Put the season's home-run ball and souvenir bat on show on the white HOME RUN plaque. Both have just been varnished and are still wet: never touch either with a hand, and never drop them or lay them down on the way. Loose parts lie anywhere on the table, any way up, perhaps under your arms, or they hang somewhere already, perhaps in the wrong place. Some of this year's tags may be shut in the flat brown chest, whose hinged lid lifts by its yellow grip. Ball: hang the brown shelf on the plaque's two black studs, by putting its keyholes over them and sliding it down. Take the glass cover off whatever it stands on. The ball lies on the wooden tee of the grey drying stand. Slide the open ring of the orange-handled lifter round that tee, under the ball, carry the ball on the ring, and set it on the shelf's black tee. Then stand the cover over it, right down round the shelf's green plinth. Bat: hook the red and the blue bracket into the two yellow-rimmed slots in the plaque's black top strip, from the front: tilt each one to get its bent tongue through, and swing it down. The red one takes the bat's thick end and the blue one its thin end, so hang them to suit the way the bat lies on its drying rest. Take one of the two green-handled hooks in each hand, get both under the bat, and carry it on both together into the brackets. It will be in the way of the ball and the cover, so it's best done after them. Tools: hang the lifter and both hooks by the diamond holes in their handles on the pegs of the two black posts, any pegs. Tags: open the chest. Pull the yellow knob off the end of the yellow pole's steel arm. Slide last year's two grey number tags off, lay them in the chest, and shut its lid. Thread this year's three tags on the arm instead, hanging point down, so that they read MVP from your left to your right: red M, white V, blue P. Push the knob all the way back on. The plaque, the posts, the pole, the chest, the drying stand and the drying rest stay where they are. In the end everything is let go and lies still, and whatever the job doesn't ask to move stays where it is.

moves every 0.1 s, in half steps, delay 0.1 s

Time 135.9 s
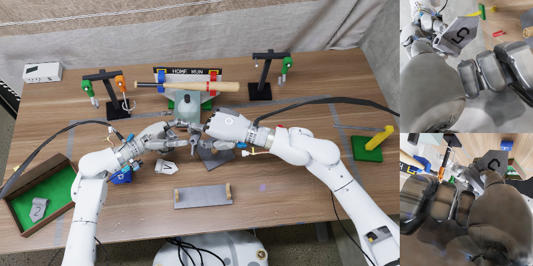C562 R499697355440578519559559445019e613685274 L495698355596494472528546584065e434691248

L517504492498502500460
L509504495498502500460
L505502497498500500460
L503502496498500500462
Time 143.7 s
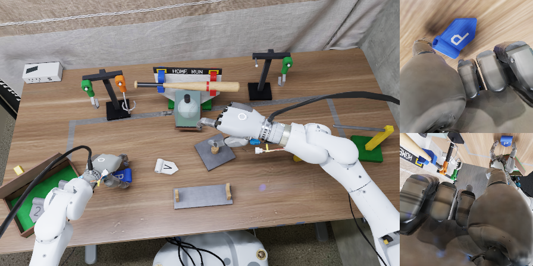C562 R506687353440578520559559445037e619682271 L437750344512599501485500599061e416684221

L504514501500500498460
L504504501502500498460
L502500500502500500462
L502502500500500500463
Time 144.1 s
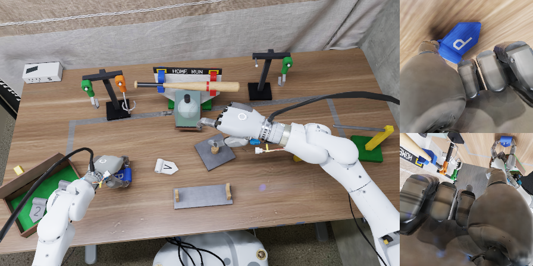C562 R506687353440578520559559445038e619682271 L438751345512599502485500599041e417684221

L502500498500500500463
hold
hold
hold
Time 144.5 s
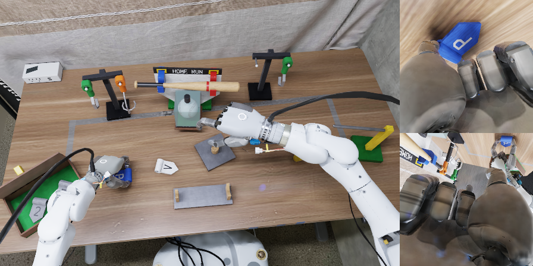C562 R506687353440578520559559445038e619682272 L438751345512599502485500599041e417684221

hold
R500502502500496500505 L497468504
R499504504500494500505 L497438506
R499502506500494500500 L514410512499498482490
R496498501502492502500 L532400515495496463490
R496498499502494502500 L538414520494496459490
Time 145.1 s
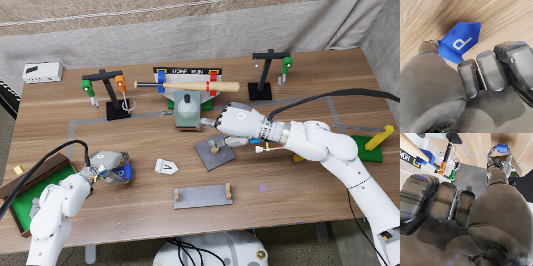C562 R506688353439578517561559447041e618681273 L442737345526597499484506599041e416683222

L540432520494498461490
L546446519490498460490
L552446520488498458490
L577436525484498443490
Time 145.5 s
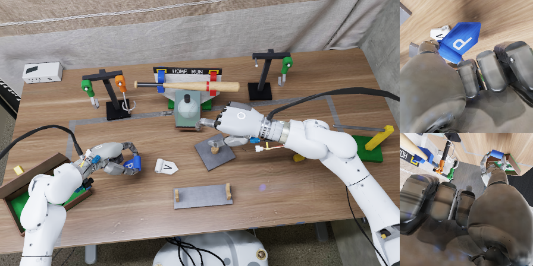C562 R506688353439578517561560448041e618681274 L452725347553585492486518597041e419686229

L599430526478498430490
L613430527476500428490
L620432523474502428490e545520553
L624432520474504428490e548520547
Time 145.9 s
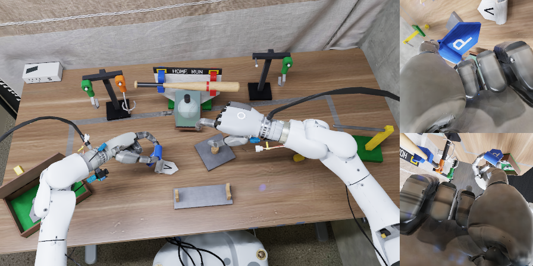C562 R506688353439577517561560448041e618681274 L474711351587545481501538593041e427690238

L623440518474506432490
L607444513476506442490
L593450511479506448490
L551470507490502472490
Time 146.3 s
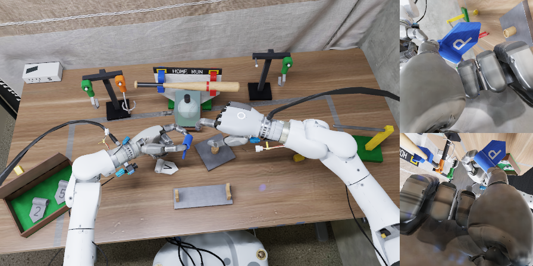C562 R506688353439577517561560448041e618681275 L495700353596502474522548585041e436694244

L520492503497500492490
hold
hold
hold
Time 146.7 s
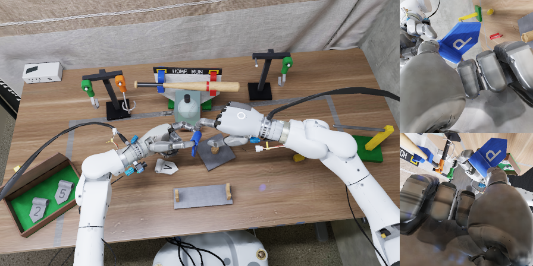C562 R506688353439577517561560448041e617682275 L497699354596498473524549584041e440695245

R487518504
R475536506498500502500
R473542504
R477534503
R481524503
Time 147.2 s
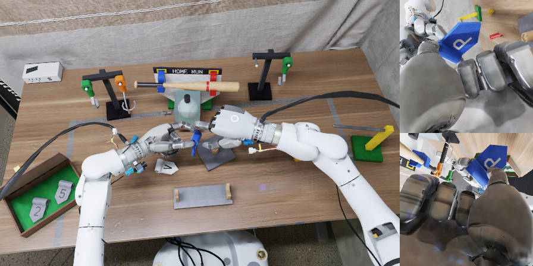C562 R501695354439577516561560448041e614683275 L497699354596498474524549584041e440695245

R483518504
R492510503500502500460
R498504502500502500460
R500500500500500500483
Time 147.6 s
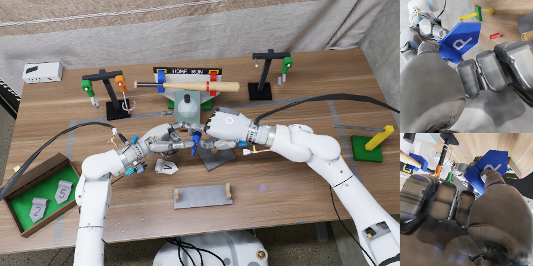C562 R499697355439577517561560447020e612684276 L497699354596498474524549584041e440695245

R502500500500500500483
R502500500500500500483
hold
L500500500500502500526
L500500500500502500526
L500500502500500500520
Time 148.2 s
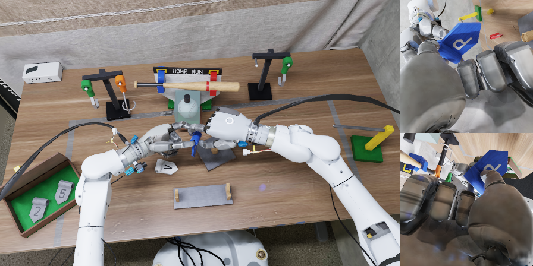C562 R499697354439577517561560448020e612684276 L497699354596498473525549584058e439695245

R500500500 L500502502
R523476491502502500490 L468502510
R549452485502504498490 L439502519498500500500
R587460496508526489490 L420504525506500515500e450464527
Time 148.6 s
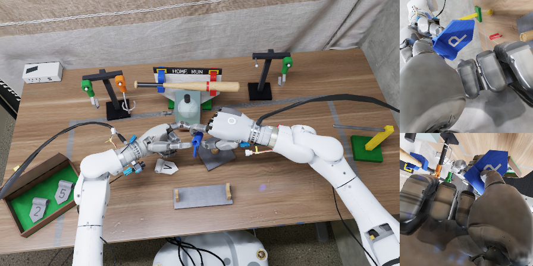C562 R503693353439577517560560447020e617684271 L492700355596497473525549583060e437693247

R614482508513546478490 L420504523516500531500e440456524
R628512510512558475490 L437516513522504546500
R627524516509562477490 L455526506525504552500
R626542520507564479490 L472526500524506546500
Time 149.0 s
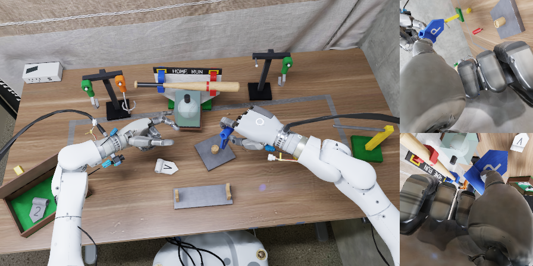C562 R528693359464583544546556431020e628683253 L480704358592527473514543589060e428687250

R624548522509562479490 L480522497519508537500
R624556522509560483490 L483544493521512550500e462472497
R622560524508560485490 L483562493529514565500e459468492
R624562524508556487490 L488572486530520573500
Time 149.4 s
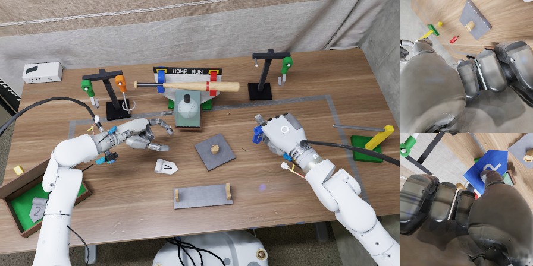C562 R556702366501580559520558421020e628687237 L475713357574562475506531595060e422682249

R620562523510550487490e474522468 L497572481528524575500
R629558527512546488490e479518479 L503566482527524577500
R629556527512540490490 L508560485525522576500
R631548527514534490490 L512556486523522578500
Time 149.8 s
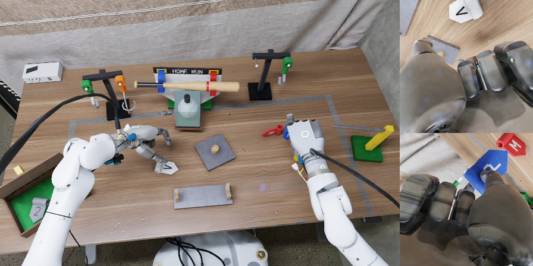C562 R581711372528573563500565424020e623691232 L473728355525595483507516598060e418679248

R633540529514532490490 L514552484523522578500
R603530525509520493490 L514546484523520576500
R573516525507510497490 L514548486523518576500
R538502516 L512540490520516570500
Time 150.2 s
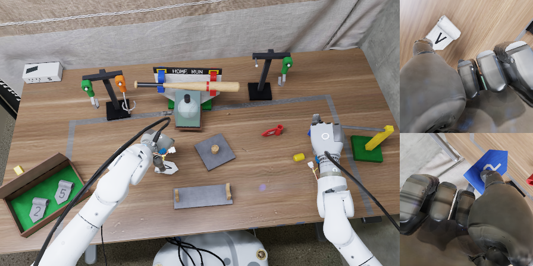C562 R602718377540567563493571430020e621693231 L470738354467594500512504599060e420680250

R515500506 L509532491517514561500
L507516497510506532500
L511510494501502506500
L498500502
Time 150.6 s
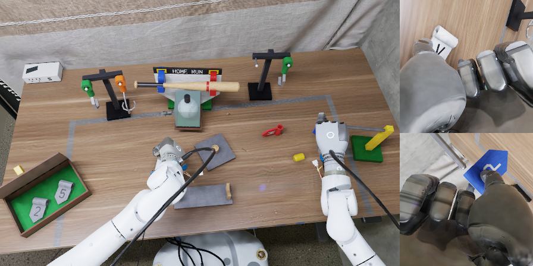C562 R604718378541566563492571430020e621693231 L472742353444582510518500598060e424683252

L495498503
L498498502
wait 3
R506498501498502502490 L485518504
R510498501498504502490 L473536506
R514496502 L467542501
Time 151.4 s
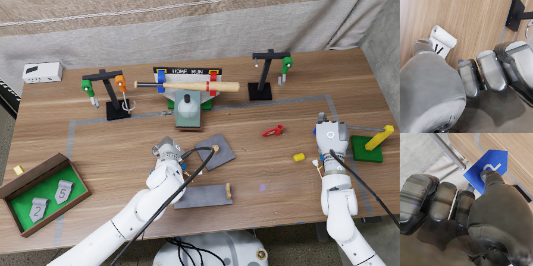C562 R604718378541567562491570429020e621693231 L470744355444582511517499598060e424683252

R516494500 L474540498
R522496499 L482530497
R527500496 L486526498
R535500495 L492516497500500502460
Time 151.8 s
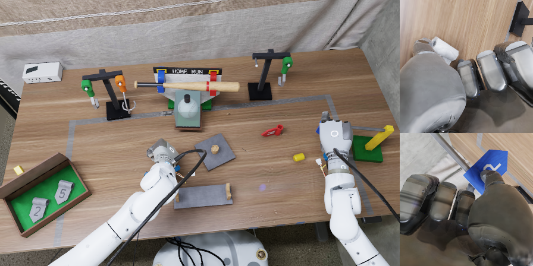C562 R608717378541567562491570430020e622692231 L465750355444582510517499599060e423683250

R541500494 L497510495498500502460
R529500496 L503506494498500500462
R527500496 L503504496498500500462
R525502496 L503504496498500500462
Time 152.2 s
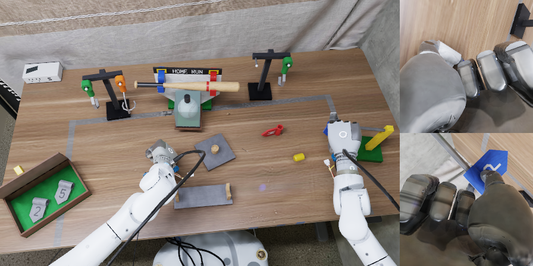C562 R613717377541567562491570430020e624690229 L465750355443581510517500599042e423683250

R531502496 L503504496
R519502497 L503504496
R515500496 L503504496
R515500496 L503504496
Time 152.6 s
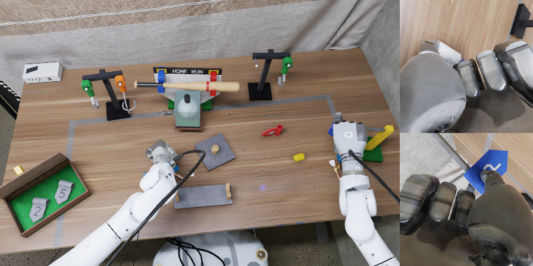C562 R617717377541567562491570430020e626689228 L465750355443582510516500599041e423683250

R519500497 L503502496
R519502497 L503502496
R519502497 L502502498
R514502498
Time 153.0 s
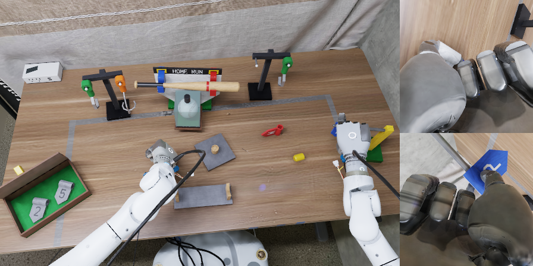C562 R620717377541567562491571430020e626688228 L465750355443582510516500599041e424683250

R508500499
hold
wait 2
R502500498498500500525 L498470500502500500490
R500500498498500500525 L493436503
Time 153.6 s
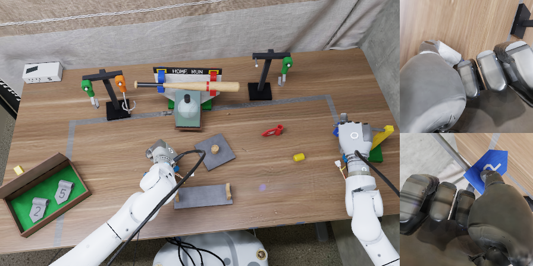C562 R621717377541567561491570429020e627688228 L465750353443582508517501599041e422682249

R498500500500500500520 L492410511507500477490
R496500499500500500505 L493398519509498455490
R488470482502500498500 L488410516510498443490
R479440467 L494428513509498439490
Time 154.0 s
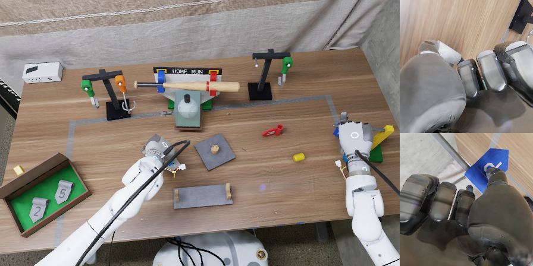C562 R620716375542567561491570429038e629686226 L468735354470595510518495598041e415677245

R470430467491488507500 L491450509507498449490
R468438473477478517500 L488464510506496456490
R462448484464466527500 L499466508506496444490
R451462493454458538500 L511462510506498428490
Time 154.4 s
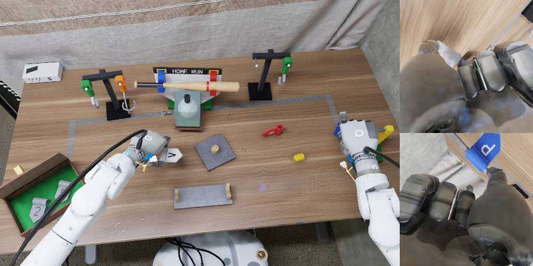C562 R611708369522582553493555417038e635678225 L473726354511599513514485598041e410673237

R438464497455460548500 L517462510508496420490
R431466502456468554500 L525464510506496416490
R409472503453476560500 L542462504506498414490
R396476503451484562500 L550460505506498414490
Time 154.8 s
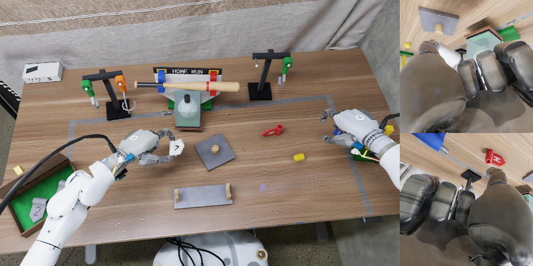C562 R593703367474594521500521402038e640671237 L481716355565574517502476597041e414679234

R381482501446492563500 L560450503507498412490
R374484502443496560500 L571444500505498412490
R366484503439500556500e467514588 L567436500506500420490
R362486502436504553500e459518585 L559434498506500428490
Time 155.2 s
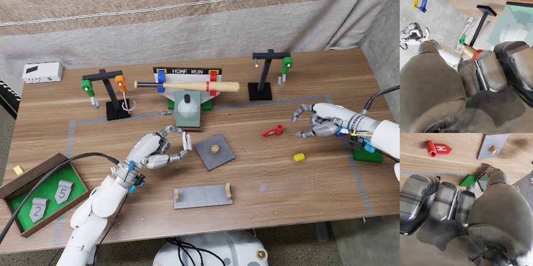C562 R568699366435574484503481402038e635673254 L493704354596522519486476596042e428691238

R363492498431504547500 L534460503504498460490
R359496496427502542500 L516490504501500490490
R359496498426498538500 L497498506
R359498496424496535500 L495498505
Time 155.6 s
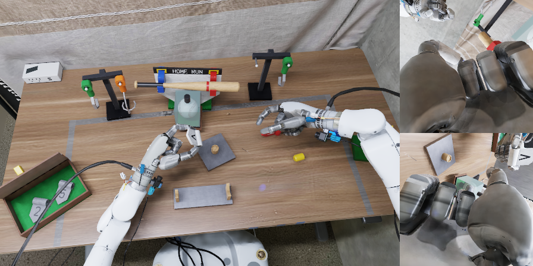C562 R541699365416534457513436424038e623677272 L498699353598504519482477596042e437695240

R361502494423492531500 L497496506
R360504492421488529500 L497496506
R378502490430486524500 L497498504
R395500489439486519500
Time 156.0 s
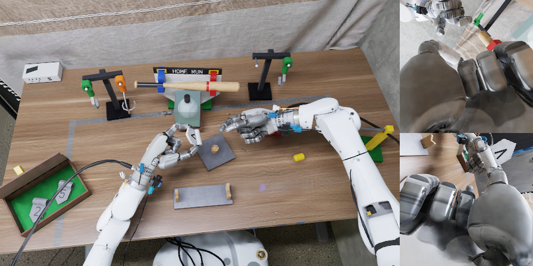C562 R515699362418488445534411468038e606677288 L497699354598504519482477596042e437695241

R444500496466494509500
R480500501490498503500
R501500504
hold
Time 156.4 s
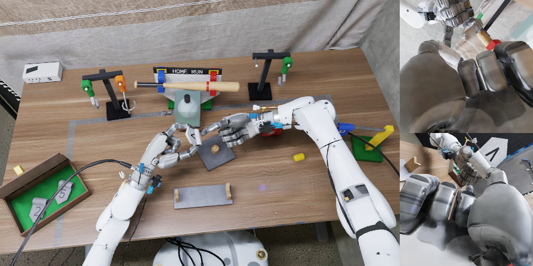C562 R508700361420477445538409482038e597675295 L497699354598505520482477596042e437695241

hold
hold
R484492488498498502500
R467486475498494502500
R464484471498494502500
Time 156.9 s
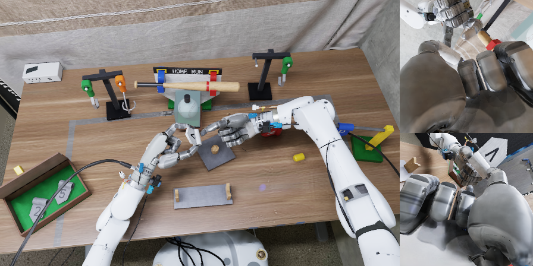C562 R505698359421476444539409484038e596675295 L497699354598505520482477596042e437695241

R469488475
R476494482
R480494485e506500499
R489496492498500502460e510494501
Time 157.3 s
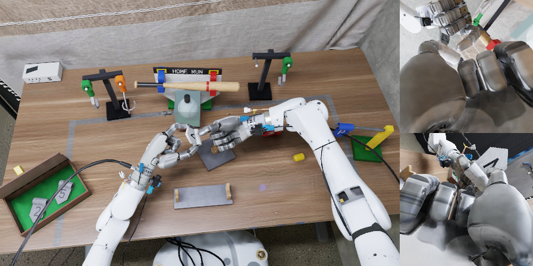C562 R500696356422474443541410485038e595676294 L497699354598505520482477596042e437695241

R499506496500498498460
R500502500500500498483
R500502500500500500483
R500500500500500500483
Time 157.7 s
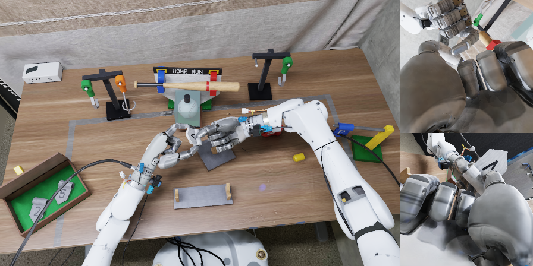C562 R499696355422475443540409485020e596676294 L497699354598505519482476596041e437695241

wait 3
R502500500 L500500500500500500526
L500500500500500500526
R502502500 L500500502500498500520
L502502502
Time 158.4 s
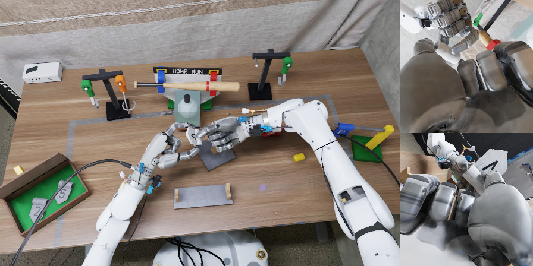C562 R499696355422475443540409485020e597675294 L497699354598505520482476595060e436695241

R528508514504502499490 L469500493
R554514530508504499490 L433500486
R577522537535518495490 L412498483510500518474
R580520534562530493490 L416498482519500537474
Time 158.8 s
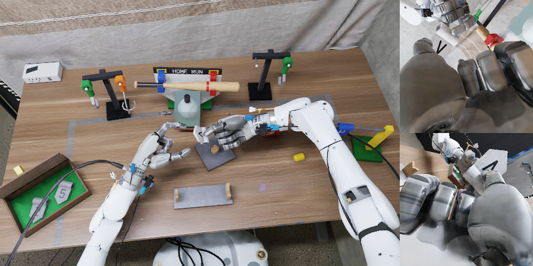C562 R508699360418483445537411473020e602677289 L488698352598508520483474595048e432692240

R589522527576536491490 L424486483532500557489
R589526525578536489490e583548371 L430480482540500571500
R597530526581532487490e572530381 L434474480544502575500
R601534527581528481490 L436472481546502575500
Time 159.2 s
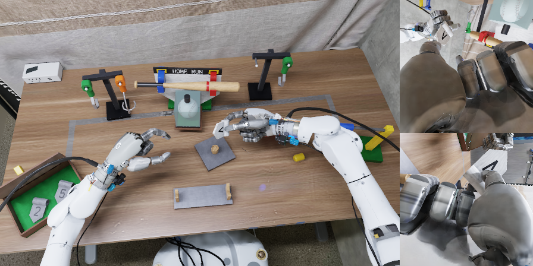C562 R526703368407516467517440422020e616685270 L475698348585546524504448585035e420684238

R609536526583522474490 L438478479545504577500
R613532527581516469490 L439480477543506577500e440438465
R620528525577510459490 L435480476543510577500e442432467
R622530522572508450490 L433488474541514579500
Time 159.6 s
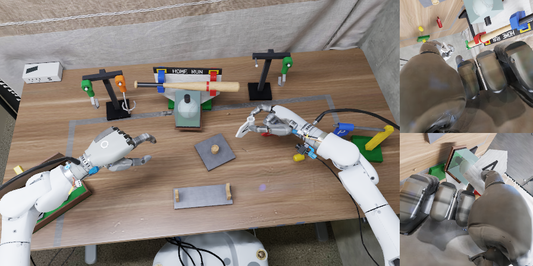C562 R548709374413549497499493400020e625685256 L463696344552575541541437566035e410674233

R619522515565508439490 L429490474539516576500
R614522508556510433490 L429490474539520576500
R599516502544516432490 L423494475537522578500e460418458
R583514498536522434490 L419496474533522578500e465416448
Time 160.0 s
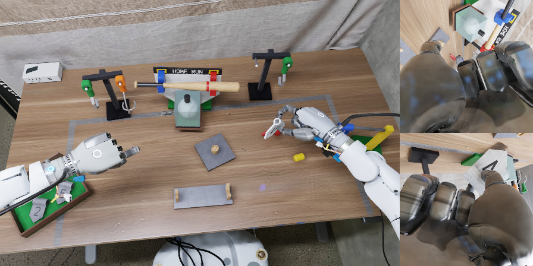C562 R571714378446579530499535406020e633679249 L447696340514580559578455543035e402662227

R558508492526522447490 L403508474529520581500
R540506488518520460490 L395512473527520579500
R546510488519530452490 L384512477520516570500
R558516488524542443490 L380516477511510562500
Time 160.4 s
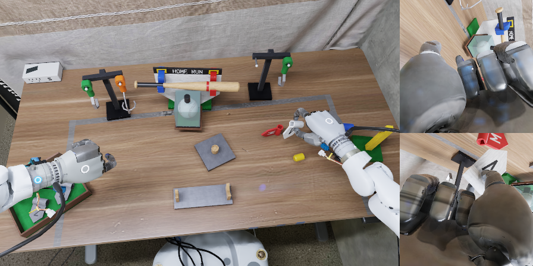C562 R585716379487585551498552414020e636677240 L424696337481564574596498527035e398650218

R559514484528550443490 L373520482504498545500e500494470
R557518484528552447490 L371518485502490531500e501500478
R549514495519536468490 L366518491497474510500
R541512508512518486490 L362518490491460493500
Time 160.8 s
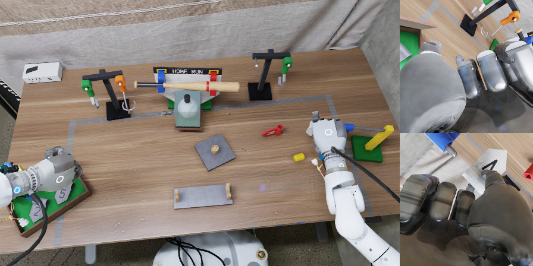C562 R598717377535569563494569428020e632682237 L398699334461556573592520534035e398647214

R535504509505508493490 L366516489486448474500
R512502504 L374508492485440462500
L396504493486444458500
L416500492488450460500
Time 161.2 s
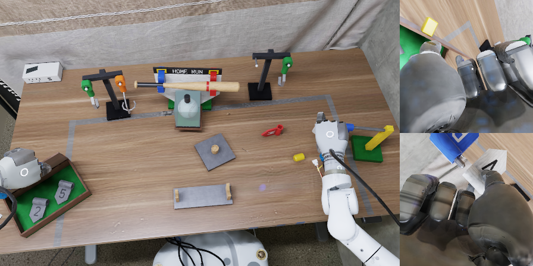C562 R603718378540567563493571429020e630684239 L376704331455575549577504564035e397646219

L452494499495470479500e501506536
L479490505501490494500e502510516
L501494506
hold
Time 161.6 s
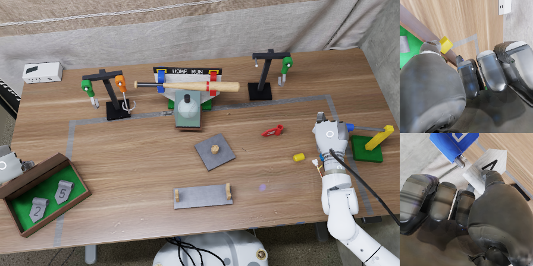C562 R603718378540567563493571429020e630684239 L370703331457580542568499573035e397646224

hold
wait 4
R506498501 L495516509
R512498500498498502490 L490532517498500500500
R516498498 L492532515
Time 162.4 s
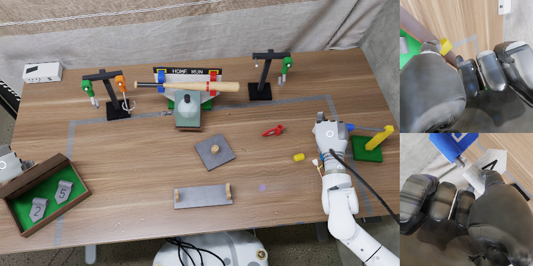C562 R603718378539568563493570429020e631683238 L369706332456580541568500573035e397647226

R518496499 L494522515
R521500497 L494516513
R525500498 L495516509
R535500495 L497508506500500500465
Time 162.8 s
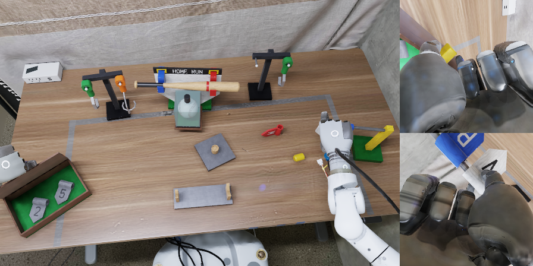C562 R607717378538568563494570429020e633681237 L368711334457580541568500573035e397648229

R543500494 L499502504500500500465
R533500497 L500498502500500500488
R529502496 L500498502500500500488
R529502496 L500498502500500500488
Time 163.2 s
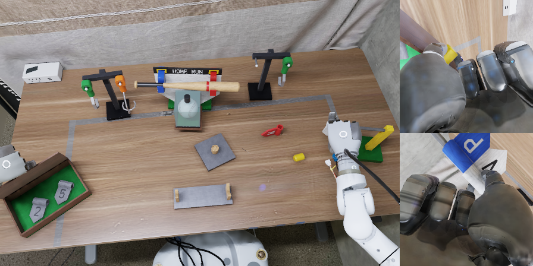C562 R612717378538568563494570429020e635679236 L367711334457581540568500573016e398648230

R533502497
R523500497
R517502496
R517502496
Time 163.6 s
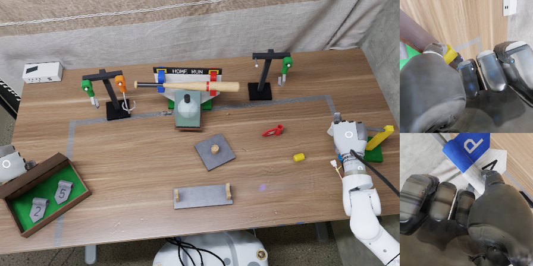C562 R616717377538568563494570429020e636677234 L367711335457581540568500573016e398648230

R521502497
R522500499
R521502497
R516502498
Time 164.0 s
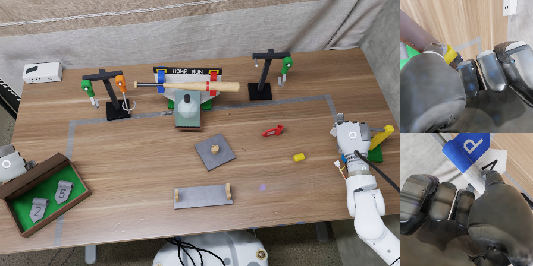C562 R619717377538568563494570429020e637676234 L367711335457581540568500573016e398648230

R510502497
R506500499
R504500499
hold
